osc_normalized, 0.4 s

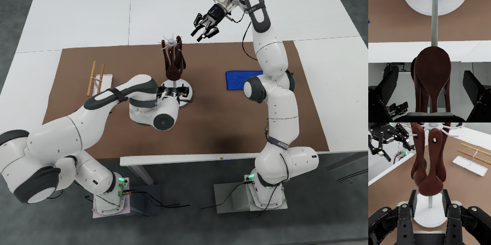R 591 -74 366, -53 71 -46, 80 60 2, 42. L 377 43 278, 83 -7 -55, 8 100 -1, 88. Camera -240 -7 1156, 43 1 -90, -3 -100 -2

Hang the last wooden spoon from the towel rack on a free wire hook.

[0.000, 0.000, 0.000, 0.000, 0.000, 0.000, 0.05, -0.062, 0.010, 0.041, 0.010, 0.130, -0.004, -1.00]
